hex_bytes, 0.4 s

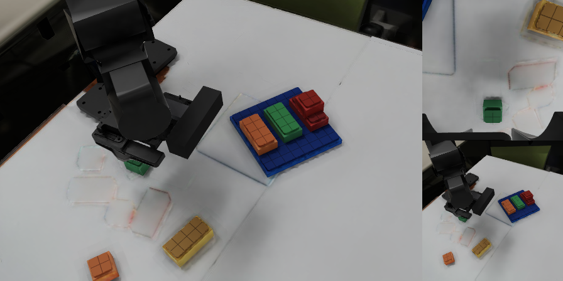R -186 544 432, 0 100 1, -48 1 -88, 54. Camera 605, -10 79 61, 99 12 0

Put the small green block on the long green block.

7FE8079A680080080046C
